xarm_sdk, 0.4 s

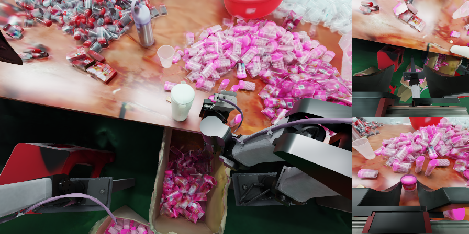R 297 -151 44, 97 -18 -16, -18 -98 1, 43. L 276 356 310, 48 -2 -88, -2 -100 1, 87. Camera 52 1 558, 34 -2 -94, -3 -100 1
right.set_servo_cartesian([296.5, -150.7, 44.4, 177.9, -80.8, -8.2])
right.set_gripper_position(423)
left.set_servo_cartesian([276.3, 355.9, 310.3, 179.3, -28.4, -1.1])
left.set_gripper_position(850)

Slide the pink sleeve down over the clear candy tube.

right.set_servo_cartesian([296.7, -150.3, 43.7, 178.2, -80.5, -8.5])
right.set_gripper_position(636)
left.set_servo_cartesian([276.3, 355.9, 310.4, 179.2, -28.5, -1.2])
